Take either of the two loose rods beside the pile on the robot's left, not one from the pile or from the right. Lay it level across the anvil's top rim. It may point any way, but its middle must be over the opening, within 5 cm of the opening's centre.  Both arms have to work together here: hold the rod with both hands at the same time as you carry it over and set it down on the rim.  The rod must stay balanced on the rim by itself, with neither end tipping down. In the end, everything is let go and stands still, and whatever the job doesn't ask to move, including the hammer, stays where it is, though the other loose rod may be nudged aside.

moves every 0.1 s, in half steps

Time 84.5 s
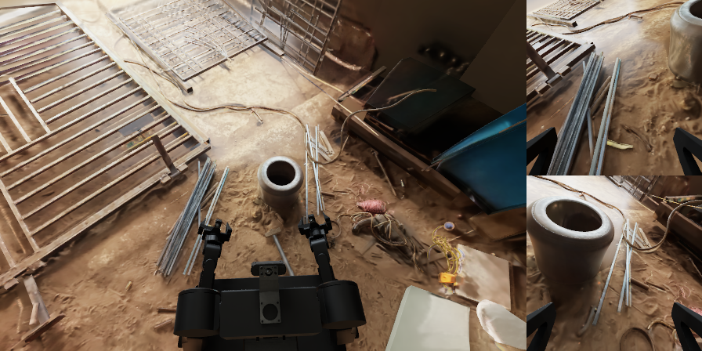C558 R558815389496536593594470515099e585810271 L446817381496538592596528492099e429810262

R488500495504490494460 L486514503494500498460
R475502491507482490460 L474524504488502497460
R457508481509468480465 L443546509478500499469
R438514470514456473486 L421558513472500498490
R426520462514446467500 L409572515468498498500
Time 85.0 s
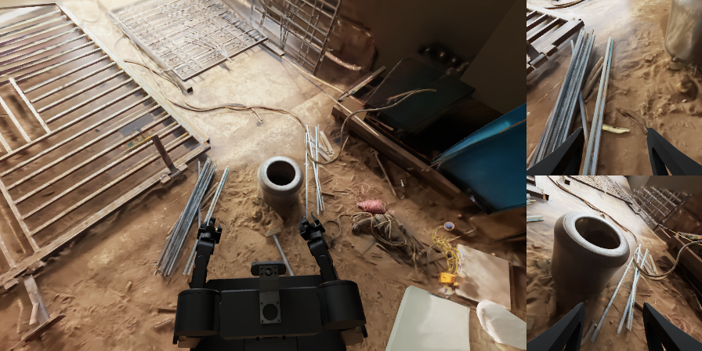C558 R549812386476526594582454533049e593806272 L438827383502553585597520485053e423808266

R418520459516440463500 L409580513464498496500
R416518461518438461500 L415584509464500496500
R416518463518438463500 L419580509468500498500
R417508473522438465500 L428576504470498498500
R417506473522440465500 L436576500472498496500
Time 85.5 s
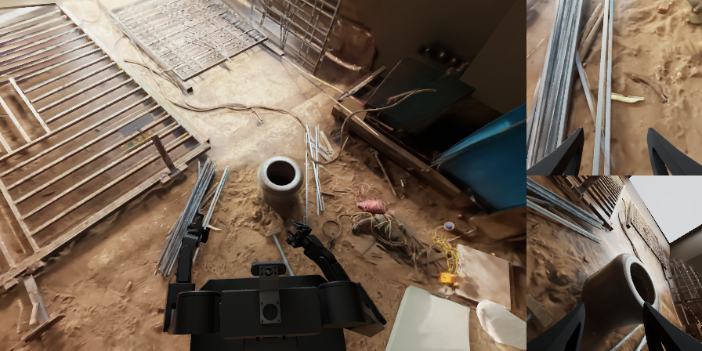C558 R527815376436524573535425555049e607798282 L424846385508574567597509479053e413804275

R420510471522440463500 L448572499476498497500
R418510469522438463500 L450570497476498499500
R420510471522438463500 L462564494478500499500
R418508471524438465500 L468562494482500499500
R420508471524438465500 L477558491484500499500
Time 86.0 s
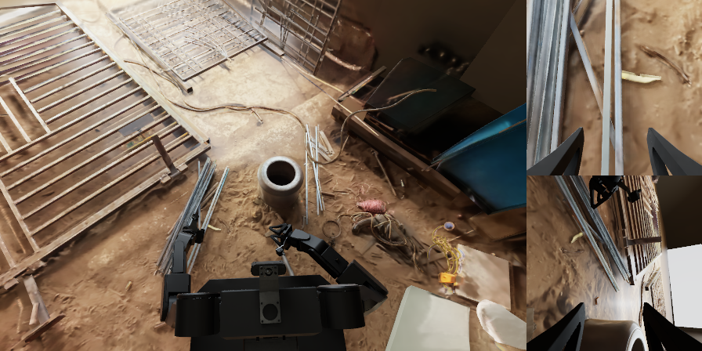C558 R506817367414537535479411541049e609791305 L416861385511583554597502478053e410801283

R420510469522440463500 L481556489486500499500
R421506473522444465500 L484546491490500499500
R418500471522444471500 L485540489492500502500
R431502476517454477500 L488528491494500502500
R447506485513466481500 L492522492
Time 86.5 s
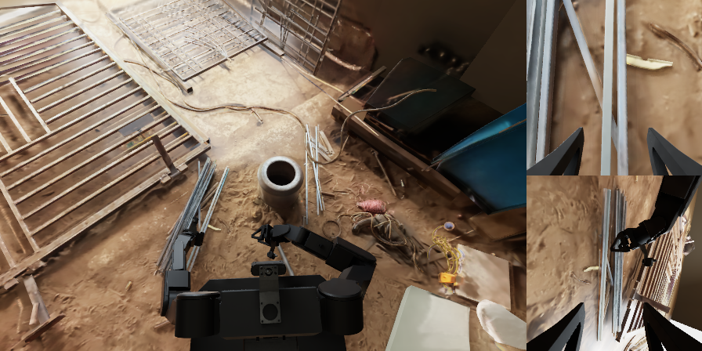C558 R490818360418557504444418506049e600783329 L415870383513586549598498478053e410800287

R467508490509478486500 L494512498
R476504495505486490500 L496506500
R490504499502494494500
R492502504
R494502504
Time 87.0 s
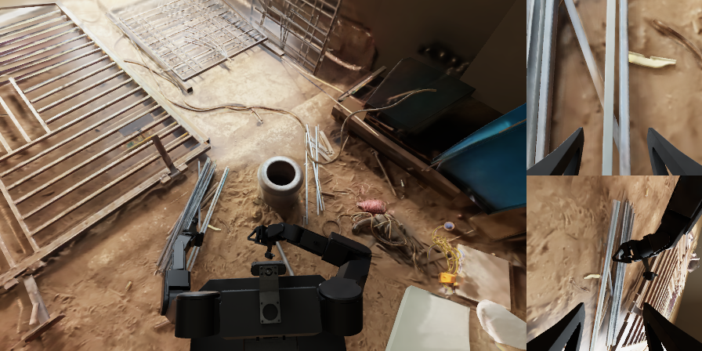C558 R487819359421561498439421500049e596780335 L414871383512586549598499478053e410800287

R494504504
R494502504
R494502502
R494500502
hold
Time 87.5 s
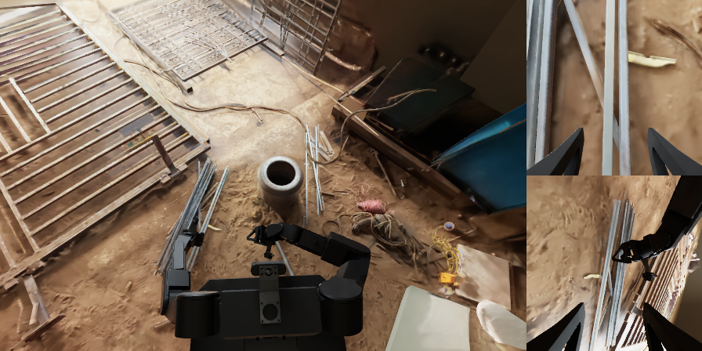C558 R486819359421561498439421499049e595781335 L414871383512587549598499478053e410800288

hold
hold
hold
L496506500500500502483
L492514500500500502483
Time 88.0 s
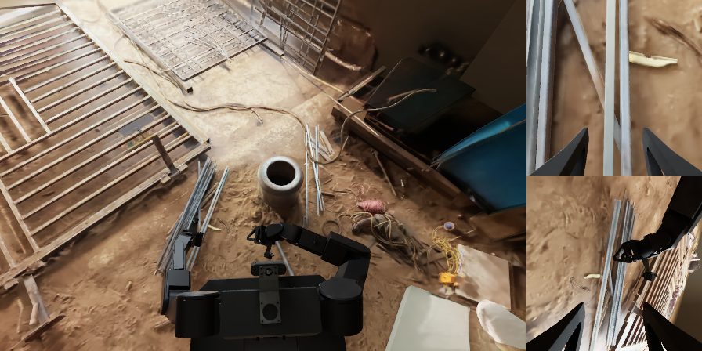C558 R486819359421561498439421499049e595781335 L414871383512586549597500478040e410800288

L488526501500500500491
L484534501
L482534497
L484532495
L486526495
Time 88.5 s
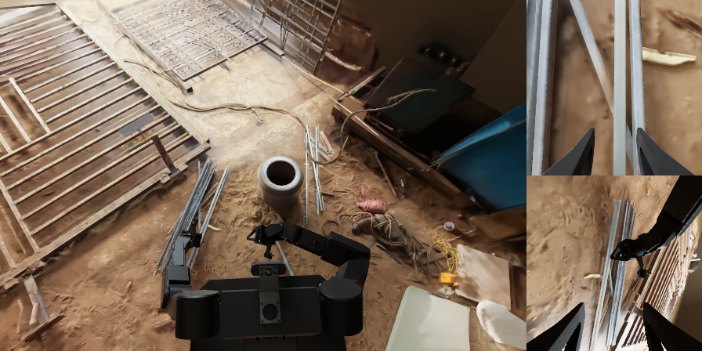C558 R486819359421561498439421499049e595781335 L412877384512586550597500477035e410798293

L488520495
L490518497
L490520497
L490518497
L492516496
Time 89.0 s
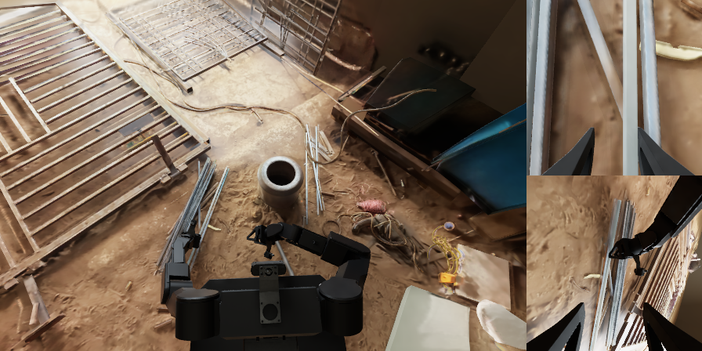C558 R486819359421561498439421499049e595780335 L410882385512586550597500477035e410797297

L506510494498498500482
L517508491498498500481
L520504493500498500473
L525504491500500498484
L520504493500500498490
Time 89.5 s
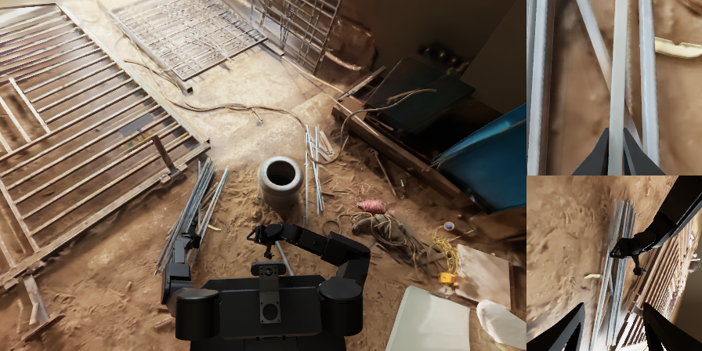C558 R486819359421561498439421499049e595780335 L410882384510587549597501478011e410797296

L520506495500500496490
L518506495500500496490
L518506497
L518504497
L518504497
L518506495
L514506497
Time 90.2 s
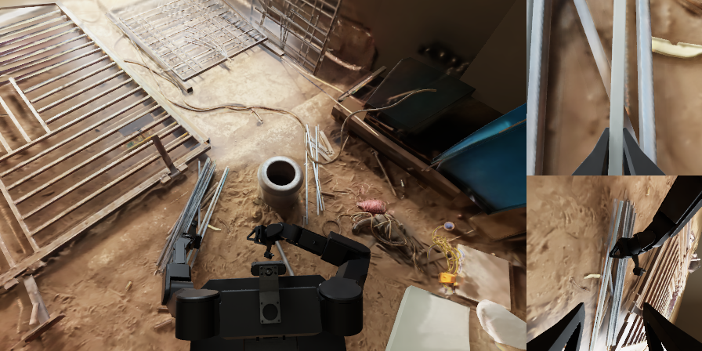C558 R486819359421561498439421499049e595780335 L411882384511586549597501478011e410798296

L512504497
L508504498
L508504498
L504502498
L504500500
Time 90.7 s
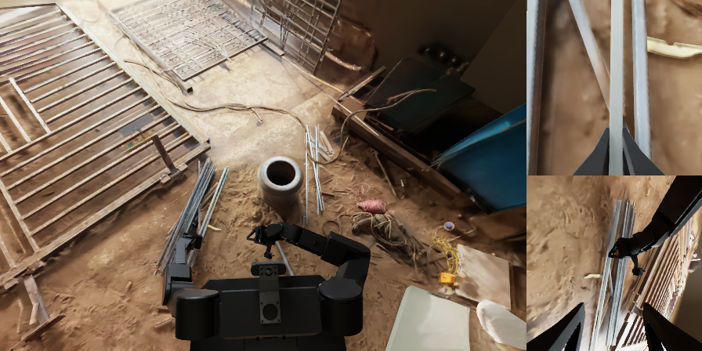C558 R486819359421561498439421499049e595780335 L412882384511586549597500478010e411798296

hold
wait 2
R496502496 L502490500496500500491
R492506494496498500500 L502478500494500502491
R485512485490496501500 L506454502492498506491
R481520485486496501500 L512434507488496505491
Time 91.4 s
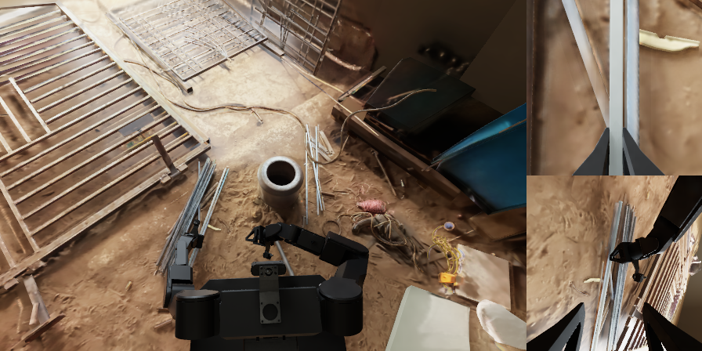C558 R484820358421561495439421501049e593781336 L414879381510591540598499480010e413800293

R481522481484496501500 L543422515492492504491
R481526479484496501500 L565422516494486506491
R481524479486496501500 L587424517498484502491
R483524481486498501500 L591426521500486502491
R483522479486498501500 L589428527502484502491
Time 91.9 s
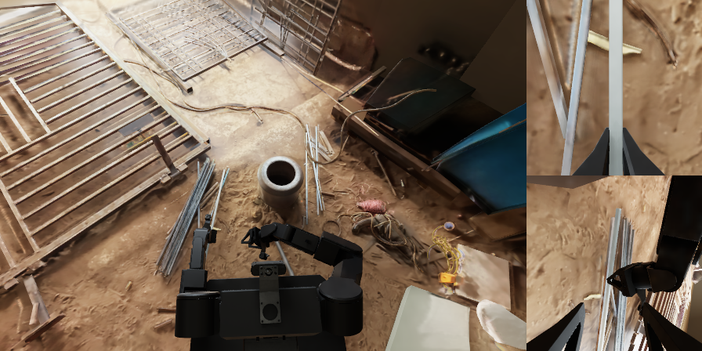C558 R479824355421559486440420506049e588783337 L433867380502596528600499496010e426807289

R485526475484498501500 L590430531502484500491
R484528471482496501500 L592432535502484500491
R482532471482496499500 L590434539502484502491
R482530473482496501500 L578438545504486502491
R482528471482496501500 L562442544506490500491
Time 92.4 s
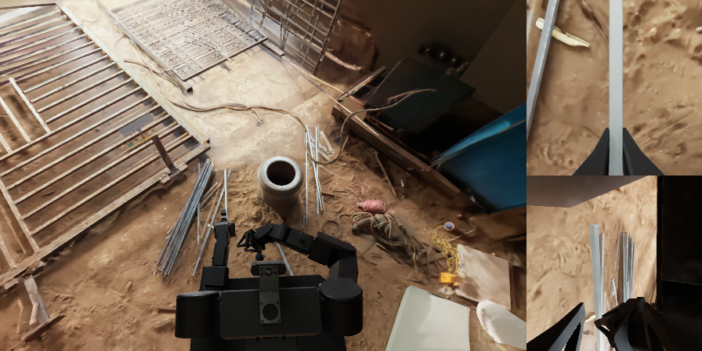C558 R474828352421556476440421512049e583785337 L455859381498598521599499513010e443811293

R489528475486498499500 L528452538508496502491
R491524477488500499500 L508458537510500503491
R495516482492500502500 L494464534510500505491
R499512484494500502500 L492466534510500505491e483492521
R501510486 L492466532510502505491e483492521
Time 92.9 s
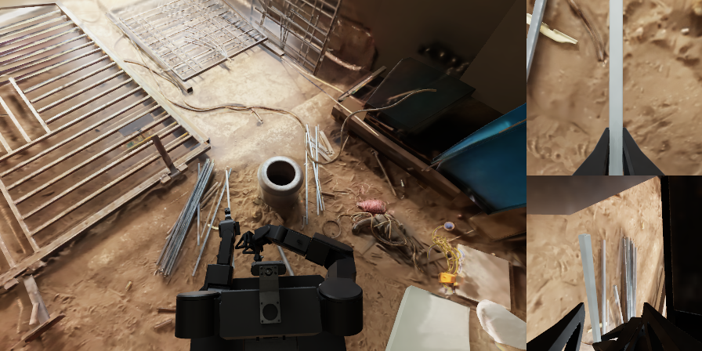C558 R472830350421555473440421515049e580786337 L459857382498598519599498516010e447811295

R501508486 L484468531510504505491
R501508486 L480468531510502505491
R501506488 L480468531510502505491
R500502494 L482470529510500505491
L487476521508500502491
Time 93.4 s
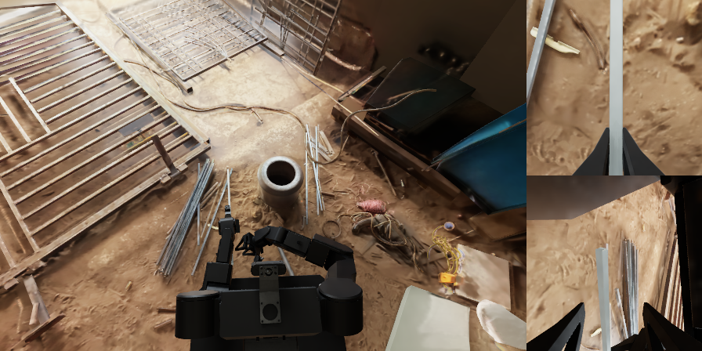C558 R473831349421555472440422516049e580787336 L458854385498597522599499514010e445810297

L491488510
L494498502
L496500500
L496500500
hold
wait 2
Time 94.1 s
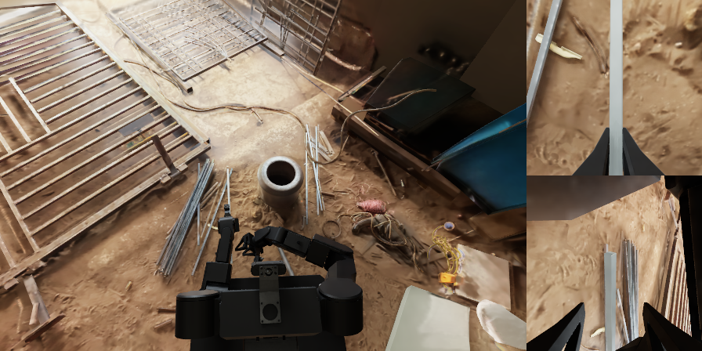C558 R473831348421554472440422517049e580787336 L458853386497597524599499514010e445810297

hold
hold
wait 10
R490510493
R481520485
R465532476498500498490
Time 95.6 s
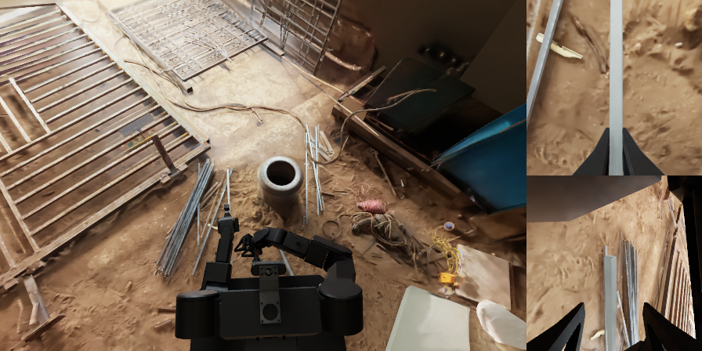C558 R470833347420554472441421518047e579788335 L458853386497597524599499514010e445810297

R457538475498500498490
R459534482498498498495
R467532486
R478526495
R484520493
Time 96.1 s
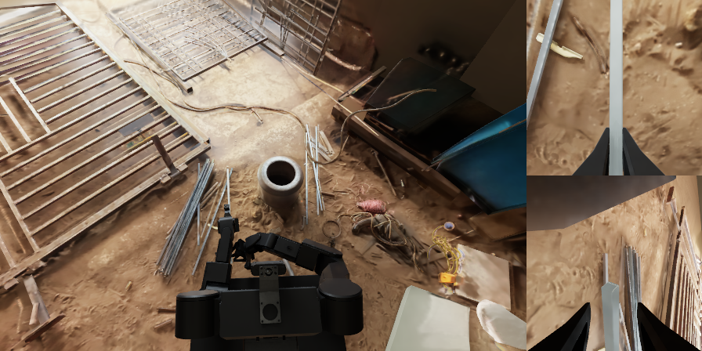C558 R462839343421554471440422519039e571792334 L458853386497597524599499514010e445810297

R492514496
R496508498
R498506500502500500460
R498506500502500500460
R500508500502500498476
